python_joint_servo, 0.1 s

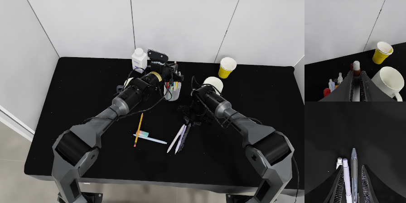R joints 30 109 -80 1 65 55, 319 -113 55, 0 3 -100, -42 -91 -3, 21. L joints -37 106 -90 -1 11 -12, 468 -26 231, 73 -55 -41, -49 -84 25, 8. Camera -48 51 900, 48 0 -88, 2 -100 1
right.servo_j([0.520, 1.895, -1.401, 0.010, 1.143, 0.968])
right.gripper.move(0.021)
left.servo_j([-0.640, 1.848, -1.566, -0.024, 0.198, -0.218])
left.gripper.move(0.008)

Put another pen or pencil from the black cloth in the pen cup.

right.servo_j([0.532, 1.899, -1.415, 0.017, 1.181, 0.978])
left.servo_j([-0.639, 1.855, -1.546, 0.080, 0.096, -0.233])
left.gripper.move(0.000)
